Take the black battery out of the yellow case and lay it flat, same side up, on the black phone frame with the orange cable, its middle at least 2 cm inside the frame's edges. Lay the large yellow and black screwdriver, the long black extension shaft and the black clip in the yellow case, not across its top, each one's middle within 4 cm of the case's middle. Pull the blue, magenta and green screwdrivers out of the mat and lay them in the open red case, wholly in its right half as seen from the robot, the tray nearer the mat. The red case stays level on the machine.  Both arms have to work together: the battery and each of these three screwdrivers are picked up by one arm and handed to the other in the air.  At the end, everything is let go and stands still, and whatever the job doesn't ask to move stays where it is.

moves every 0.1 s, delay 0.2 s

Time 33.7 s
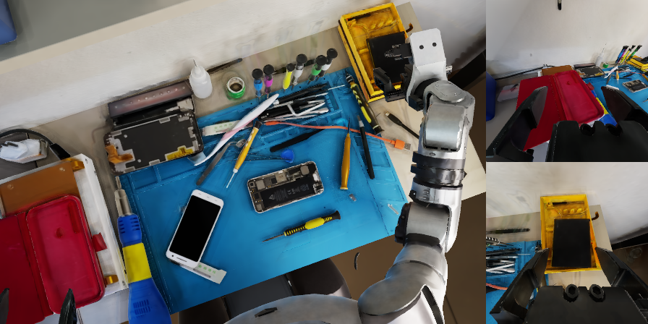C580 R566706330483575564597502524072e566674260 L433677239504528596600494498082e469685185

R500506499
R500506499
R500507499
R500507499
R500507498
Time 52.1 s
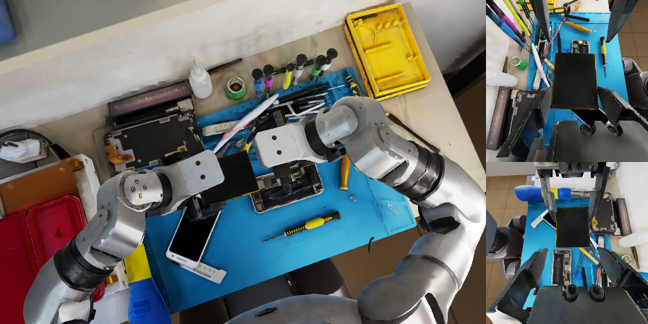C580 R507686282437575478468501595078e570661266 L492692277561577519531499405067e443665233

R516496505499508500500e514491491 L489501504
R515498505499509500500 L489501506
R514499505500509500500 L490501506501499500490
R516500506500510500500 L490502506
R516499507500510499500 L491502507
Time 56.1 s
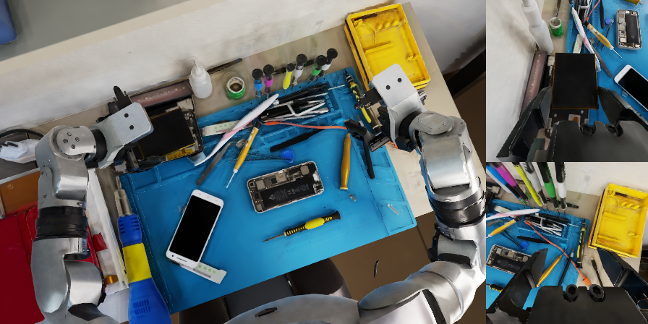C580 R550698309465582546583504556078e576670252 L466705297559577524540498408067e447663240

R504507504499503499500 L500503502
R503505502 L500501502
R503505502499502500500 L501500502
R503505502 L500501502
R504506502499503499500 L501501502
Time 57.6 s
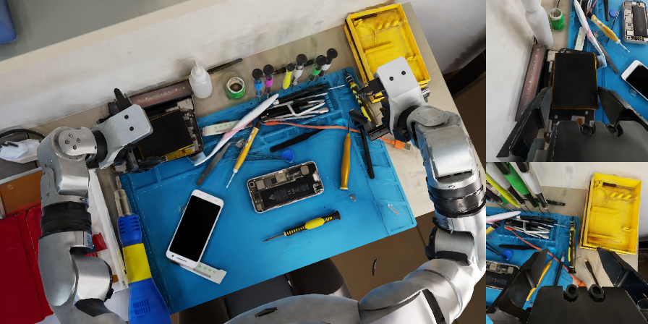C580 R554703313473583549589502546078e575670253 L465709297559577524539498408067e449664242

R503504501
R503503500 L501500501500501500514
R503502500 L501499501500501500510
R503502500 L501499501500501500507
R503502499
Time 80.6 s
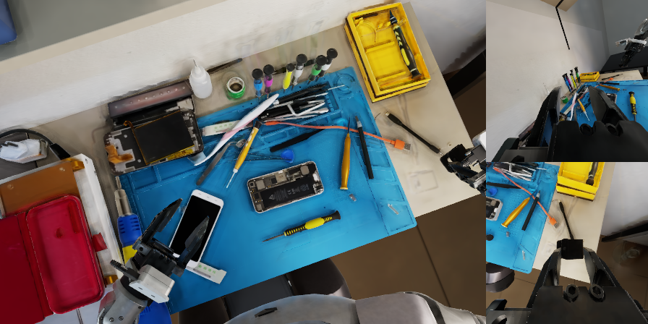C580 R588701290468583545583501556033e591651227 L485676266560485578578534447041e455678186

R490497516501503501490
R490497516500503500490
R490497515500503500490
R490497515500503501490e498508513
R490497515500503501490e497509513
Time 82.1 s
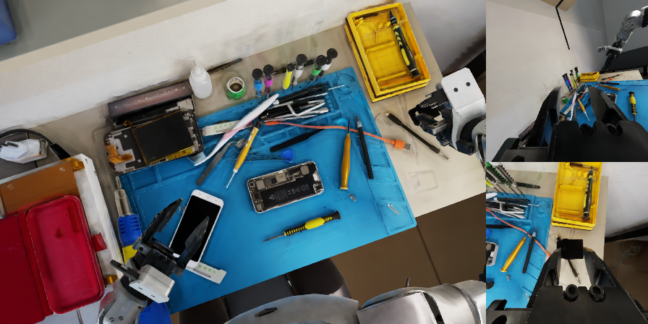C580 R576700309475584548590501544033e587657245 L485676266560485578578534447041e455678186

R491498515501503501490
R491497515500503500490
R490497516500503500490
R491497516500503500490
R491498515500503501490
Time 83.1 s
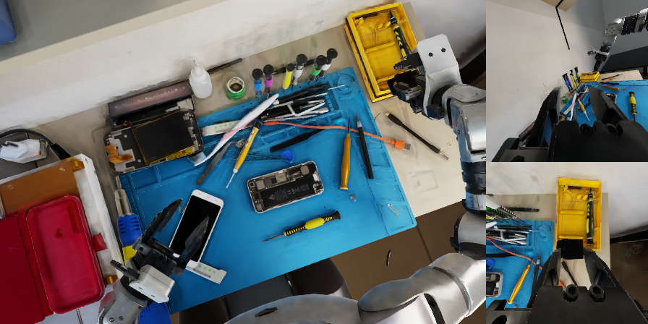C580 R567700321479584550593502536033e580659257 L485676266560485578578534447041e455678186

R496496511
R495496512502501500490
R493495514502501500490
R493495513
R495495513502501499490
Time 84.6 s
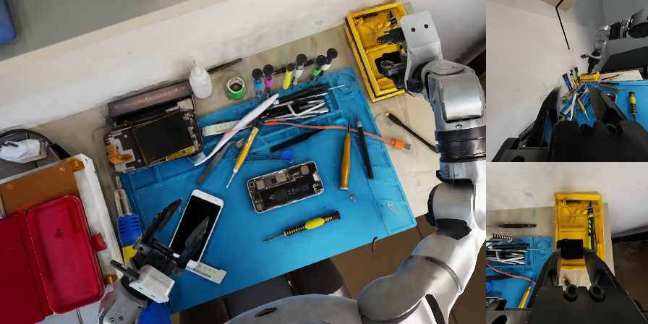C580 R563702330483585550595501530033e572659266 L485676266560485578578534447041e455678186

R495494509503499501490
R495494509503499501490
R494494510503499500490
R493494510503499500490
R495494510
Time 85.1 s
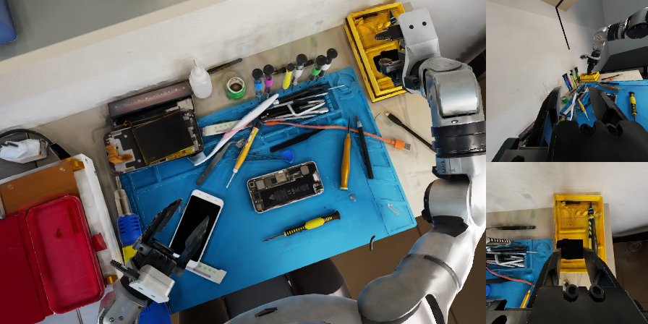C580 R563703331483585550596501529033e571659267 L485676266560485578578534447041e455678186

R495494509
R495494510503499500490
R494493508503498501490
R495492507503498501490
R495492506503498501490
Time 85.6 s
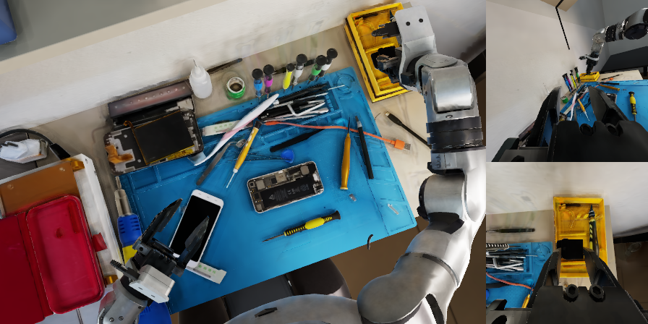C580 R562704333484585550596501529033e569659269 L485676266560485578578534447041e455678186

R497492506
R497492506
R497493505
R498495503
R499497502
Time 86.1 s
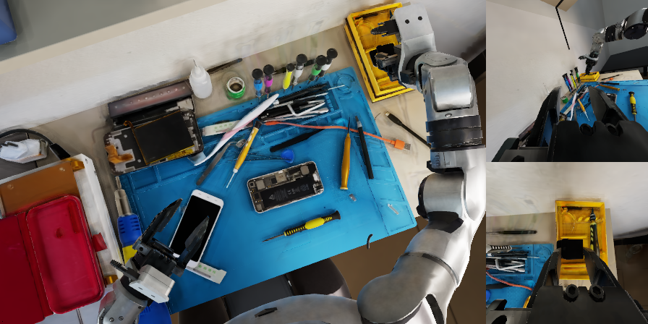C580 R561703334482584551595501530033e569659269 L485676266560485578578534447041e455678186

hold
hold
hold
hold
R502504500
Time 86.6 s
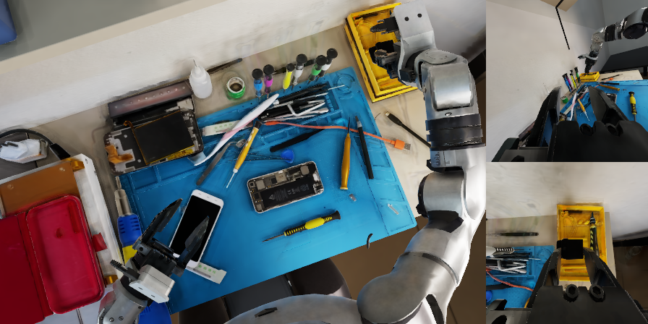C580 R561702334482583552595501531033e569659269 L485676266560485578578534447041e455678186

R504508499500501499490
R505513499
R504517498
R502515499
R500514499
R499511499
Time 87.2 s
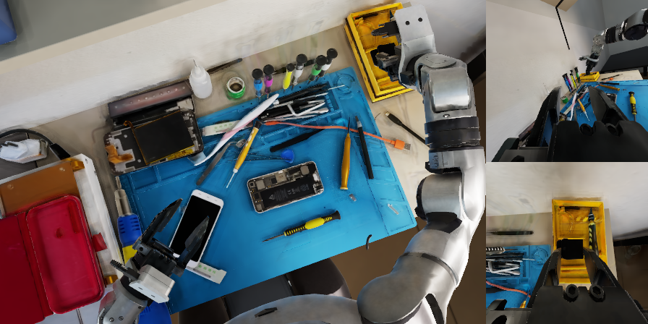C580 R562705334483583553595500530033e568660269 L485676266560485578578534447041e455678186

R500511499
R500508498
R500506498
R499503498499500500514
R499502499499500501507
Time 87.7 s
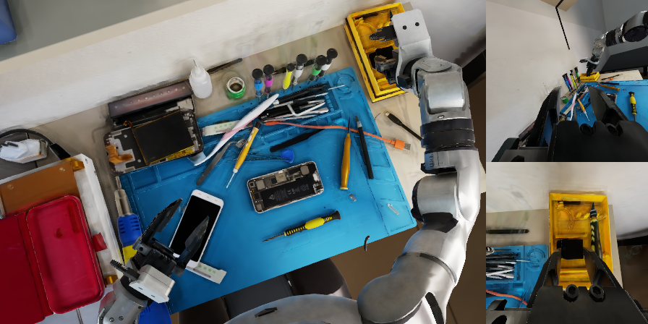C580 R563709334484583553596500530033e568661269 L485676266560485578578534447041e455678186

R499503499
R499502499
hold
hold
hold
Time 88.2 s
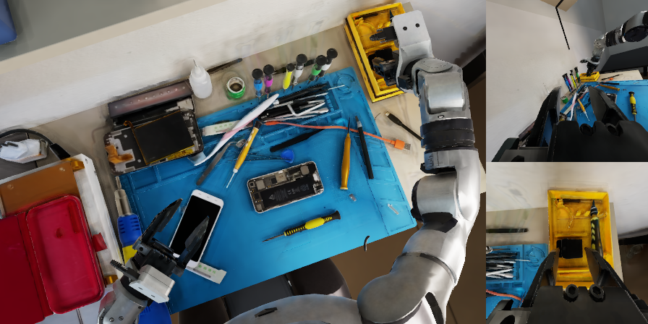C580 R563709334483584552596501529040e568661269 L485676266560485578578534447041e455678186

R499496499
R499491499
R500486499
R501484498
R501484497500499500500
R501484495
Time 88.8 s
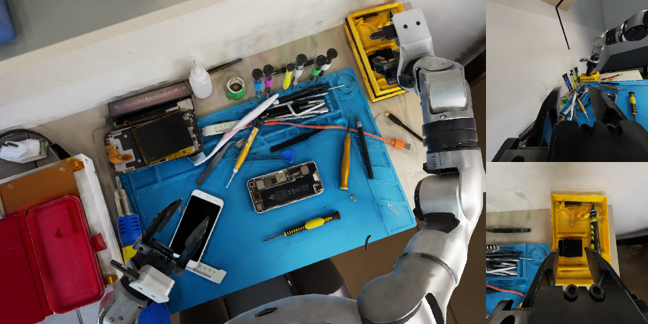C580 R563706334483584552595500530040e569660268 L485676266560485578578534447041e455678186

R503488491500496501500
R504491488500494502500
R505494487500492502500
R503495487501491502500
R503497487501490501500
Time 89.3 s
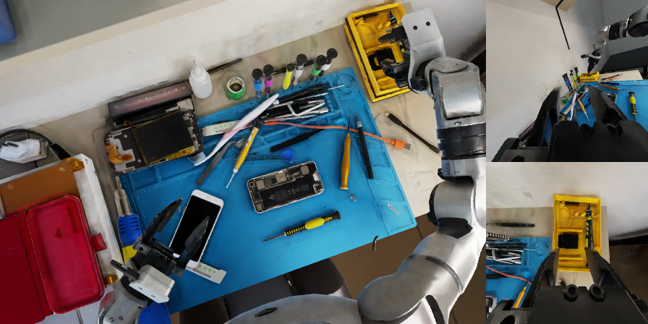C580 R565702330481584550594500535040e573658266 L485676266560485578578534447041e455678186

R503497487501490501500
R504496488501490502500
R504498487501490502500
R505498487501490501500
R504497487502490501500
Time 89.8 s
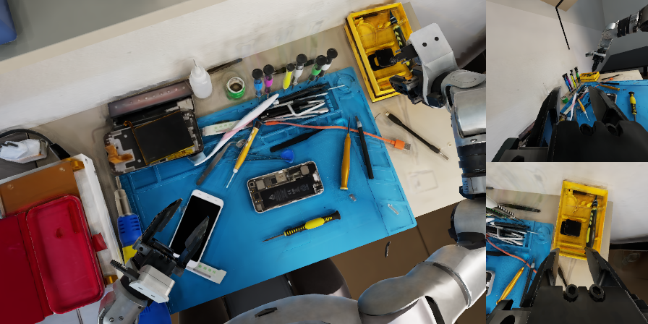C580 R567701324474585547588501548040e579657260 L485676266560485578578534447041e455678186

R505496488502491502500
R505496488502491502500
R506496489502492502500
R506497488502492501500
R506498489502492501500
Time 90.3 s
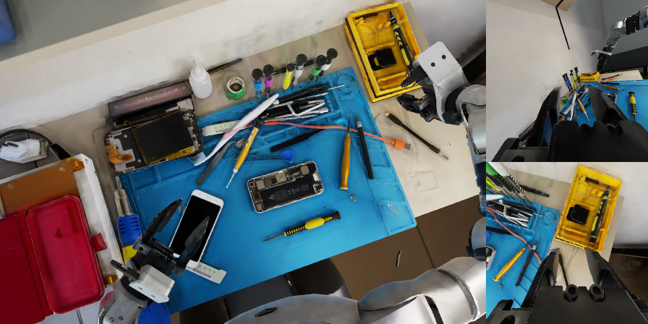C580 R570702317466584542579501561040e583655255 L485676266560485578578534447041e455678186

R507498489502493501500
R508499489502493501500
R509500489502495500500
R508499494502497500500
R507499495502498499500
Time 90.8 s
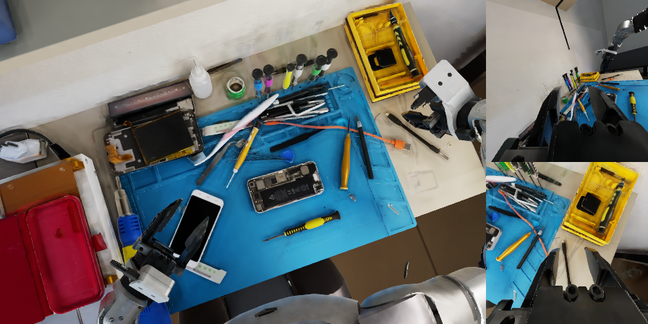C580 R571704311460584537571503570040e585654250 L485676266560485578578534447041e455678186

R507499495501497500500
R509501493
R509501494501498500500
R509502494
R508501495501499499500
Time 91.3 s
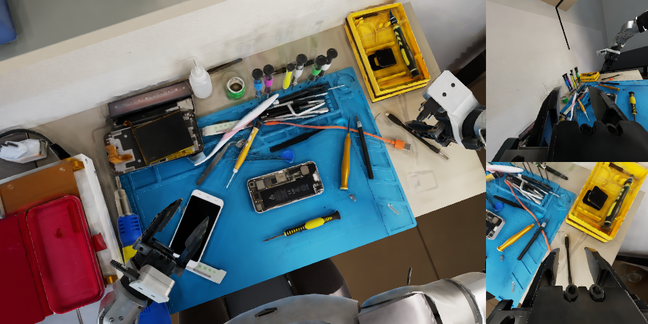C580 R573705308457583535567503574040e586654248 L485676266560485578578534447041e455678186

R507502495
R506501496
R506501497501500500500
R506501497
R507501497
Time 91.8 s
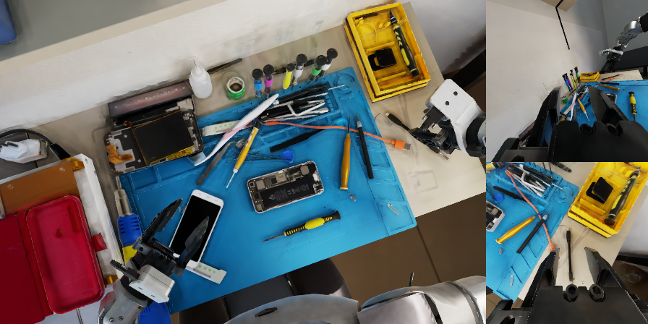C580 R574706305457583534565502576040e587654246 L485676266560485578578534447041e455678186

R507502496
R507501497500501500500
R507501496
R507501497500500499500
R506502496
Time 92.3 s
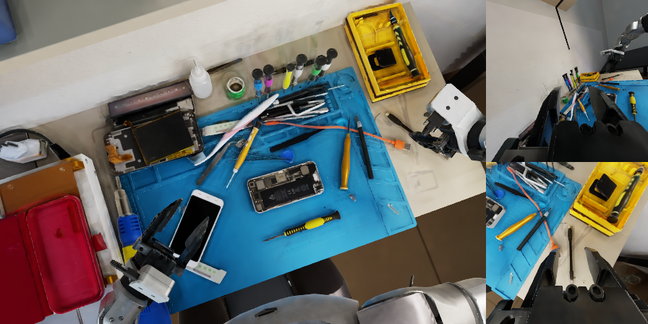C580 R575707304456583534563502577040e587654245 L485676266560485578578534447041e455678186

R506502496
R506502496
R506501497
R506501497501501500500
R507502496
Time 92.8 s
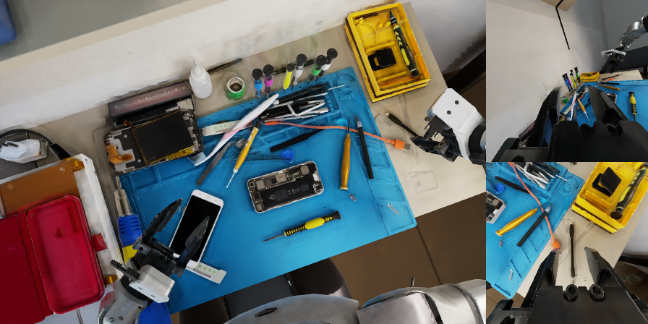C580 R575708302456583533562502578040e587654244 L485676266560485578578534447041e455678186

R506501498
R506500499
R506500499
R506500499
R506499499
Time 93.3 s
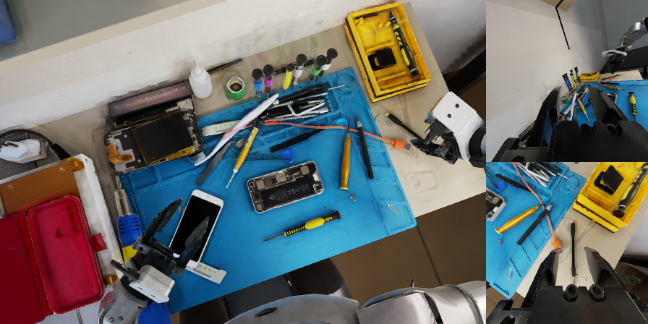C580 R575709302455583533561502579040e588655244 L485676266560485578578534447041e455678186

R505499500
R503499500
hold
hold
hold
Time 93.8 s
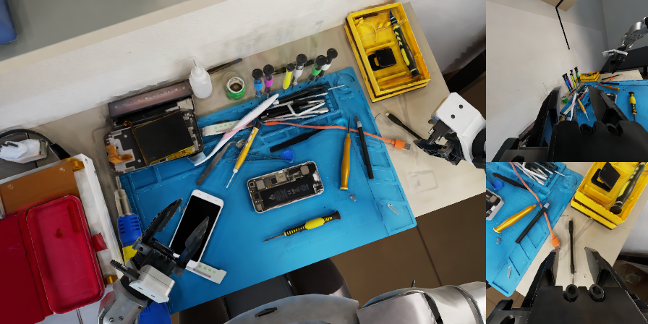C580 R577709302456583534563501578040e588655243 L485676266560485578578534447041e455678186

hold
R501504500500499500479
R502508500500499500479
R502514499499499500488
R502517498
R501517498
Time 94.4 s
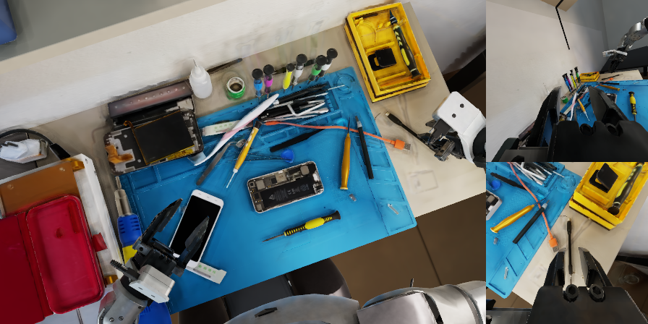C580 R577709302456583535563501578020e587656244 L485676266560485578578534447041e455678186

R501517497
R500515497
R500513497
R499510498
R499510498
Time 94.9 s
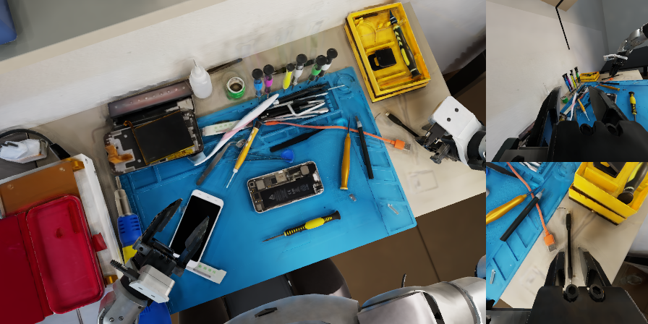C580 R578715302456583534563501578019e585659245 L485676266560485578578534447041e455678186

R499507498
R499506497
R499505496
R499505496
R499505496498500500481
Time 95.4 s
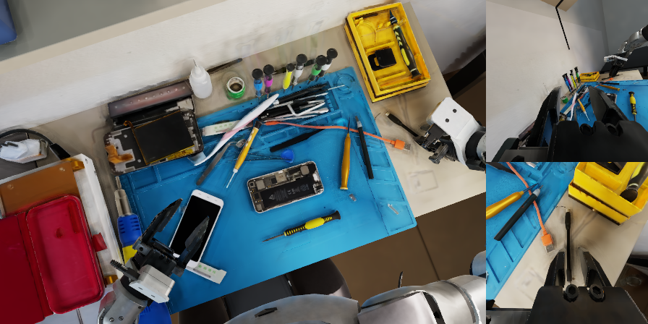C580 R578717303455582535562500578019e585661246 L485676266560485578578534447041e455678186

R499506496498500500481
R500505497499501499492
R500505497
R500505497
R500505496
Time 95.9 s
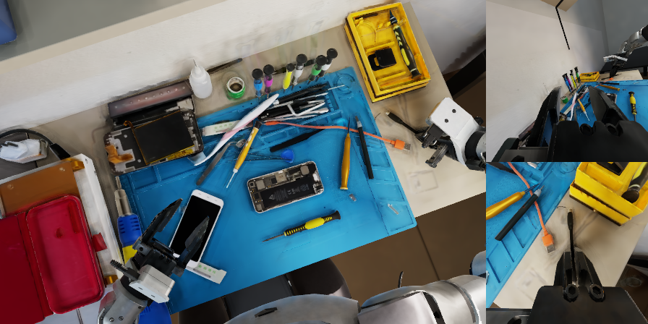C580 R577717303455582535561500579005e585661246 L485676266560485578578534447041e455678186

R501500496498502500496
R501495495498503500496
R502490495499505500496
R501485498500505500496
R499480503502504500496
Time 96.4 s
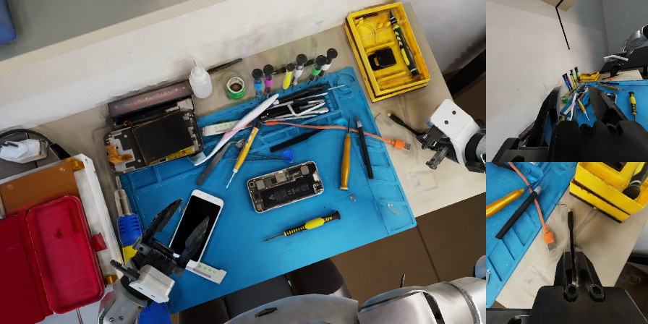C580 R579717301458584534563500577005e586659245 L485676266560485578578534447041e455678186

R498477505503503500496
R498477504503503500496
R498477504504504501496
R498477506504504501496
R497477507504505500496
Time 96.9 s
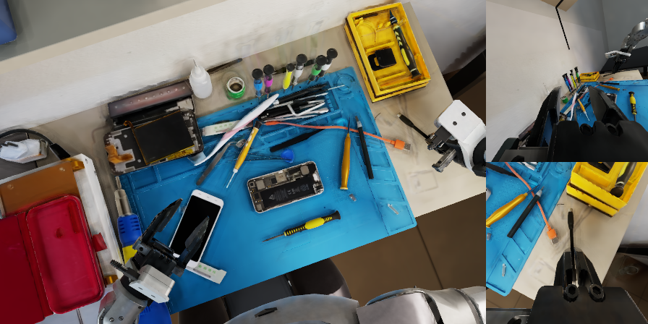C580 R580711299462585536568499573005e588655241 L485676266560485578578534447041e455678186

R496478511504505500496
R495480512503506500496
R495484515503506499496
R495486517503507499496
R494490518503506499496
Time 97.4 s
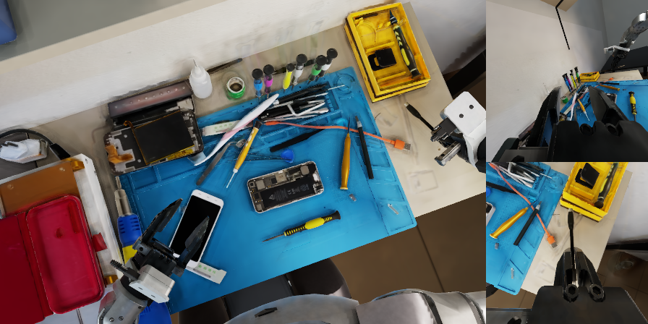C580 R580704301467585541574496567005e589651240 L485676266560485578578534447041e455678186

R494493518502506499496
R494497516501505499496
R494498515501506499496
R495498515501506499496
R495498515501506499496
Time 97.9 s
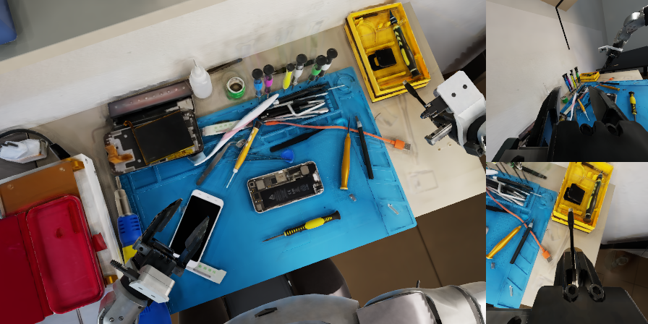C580 R578701309473584547580492560005e588651244 L485676266560485578578534447041e455678186

R495498515501505499496
R496499515501506499496
R496499515501506499496
R496499515501506498496
R496499516501506498496
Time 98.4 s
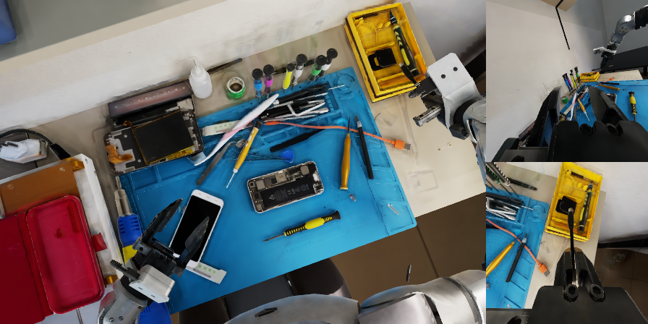C580 R575701316479584551584489553005e586653250 L485676266560485578578534447041e455678186

R496498516501505498496
R497498516501506498496
R497498516501506497496
R497498516501506498496
R497498516501505497496
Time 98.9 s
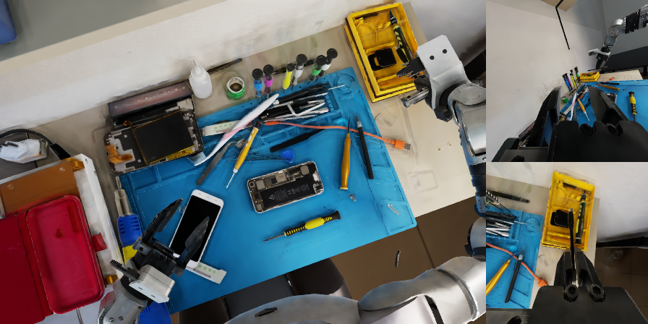C580 R572700322485584553588487545005e582656256 L485676266560485578578534447041e455678186

R497497516502505498496
R497497516502505498496
R499497512502504498496
R498497511501503498496
R497496512502502498496
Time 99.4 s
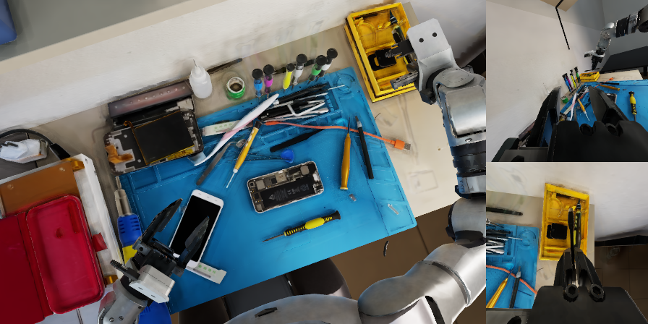C580 R571701329492583555591484538005e577657262 L485676266560485578578535447041e455678186

R496496513502502499496
R497496512502502499496
R497496512
R496496512502501499496
R496496511502501499496
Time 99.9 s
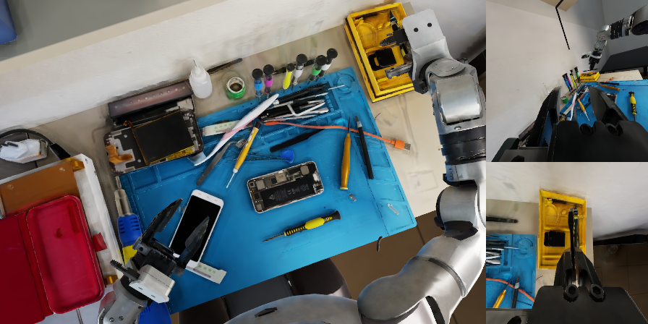C580 R570701332496583555593483533005e574657265 L485676266560485578578535447041e455678186

R496496509
R497495508
R496495509
R495495510503500499496
R495495510
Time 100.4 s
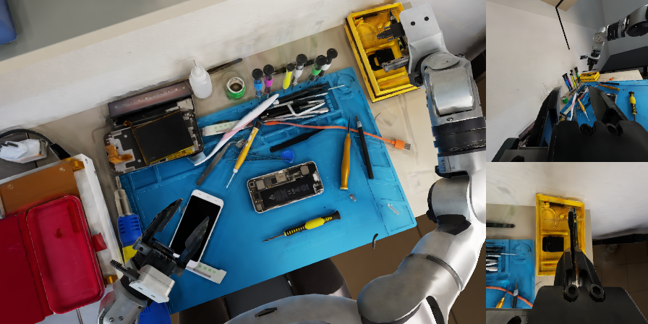C580 R570701334498583555593482531005e571657268 L485676266560485578578535447041e455678186

R495495509
R496494509
R495494509
R495494509
R494495509
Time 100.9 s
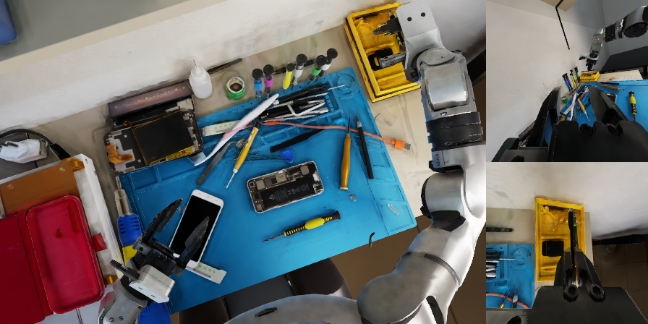C580 R569702336500583556594481530005e569657269 L485676266560485578578535447041e455678186

R495495509
R494495509
R495495509
R494496509
R495495508
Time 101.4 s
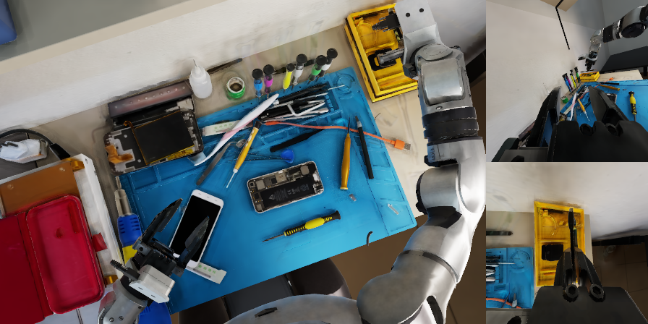C580 R569702338500583556594481529005e567657271 L485676266560485578578535447041e455678186

R495494507
R495493506
R494493506
R494493506
R495493506
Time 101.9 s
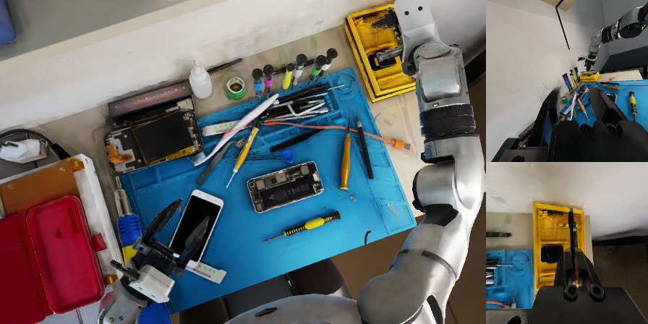C580 R568703339500583555594480529005e566656272 L485676266560485578578535447041e455678186

R496495504
R498497502
R499498501
hold
hold
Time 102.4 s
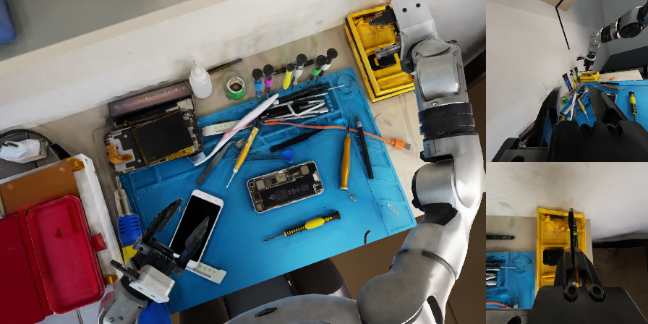C580 R567701340499582557593480531005e566656272 L485676266560485578578535447041e455678186

hold
R500503502
R499507503
R500512502
R500515500
R501513500
R501513499
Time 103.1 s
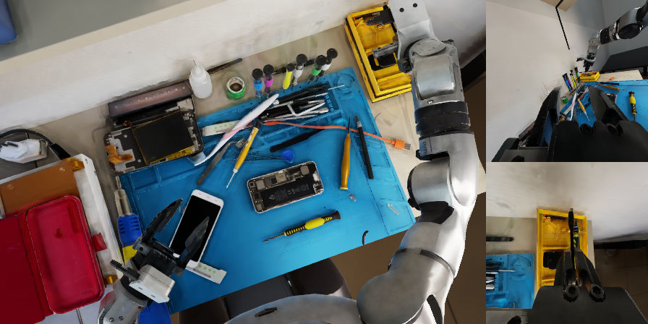C580 R566703341499582558593480531005e565657273 L485676266560485578578535447041e455678186

R502511498
R501510499
R502507498
R501505498
R500502499500500500514
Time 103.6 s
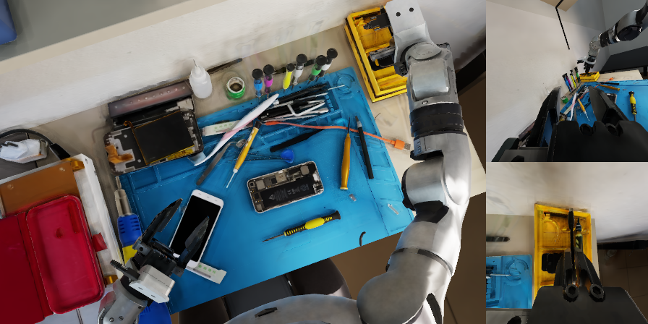C580 R567707341499582558593480530005e563658273 L485676266560485578578535447041e455678186

R500502499500500500506
R500502499
R500502499
R500502499
hold
